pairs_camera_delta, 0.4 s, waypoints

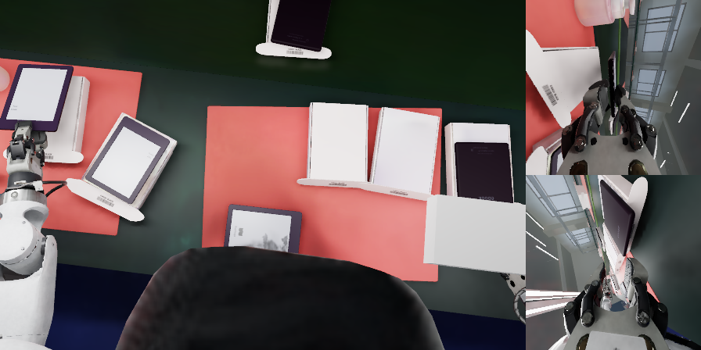R 463 120 913, -30 -81 51, 0 53 84, 34. L -457 -90 905, -20 -87 45, 2 -46 -89, 9. Camera 1004, 0 -18 -98

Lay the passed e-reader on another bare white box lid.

R: position x=+0 y=+0 z=+2 rotation rx=+0.2 ry=+0.1 rz=-0.6 grip=-1 | L: position x=-4 y=-2 z=+0 rotation rx=+0.2 ry=-0.2 rz=-0.4 grip=-9
